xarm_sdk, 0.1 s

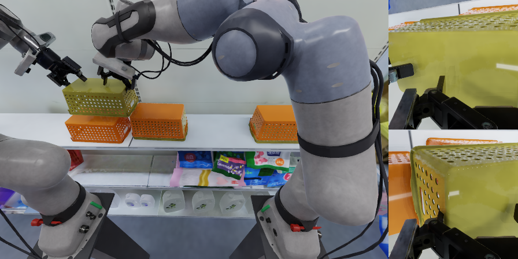R 430 309 277, 3 47 -88, 2 88 47, 88. L 435 464 292, 2 -53 -85, 7 85 -53, 88. Camera -210 -63 643, 72 2 -69, 2 -100 -1
right.set_servo_cartesian([429.5, 309.5, 277.3, 151.9, 1.0, 178.0])
right.set_gripper_position(850)
left.set_servo_cartesian([434.7, 464.0, 291.7, -148.1, 3.0, 177.2])
left.set_gripper_position(850)

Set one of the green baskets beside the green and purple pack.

right.set_servo_cartesian([417.9, 282.5, 288.8, 147.2, 1.7, 179.3])
left.set_servo_cartesian([423.5, 389.1, 291.7, -147.0, 1.8, 176.7])
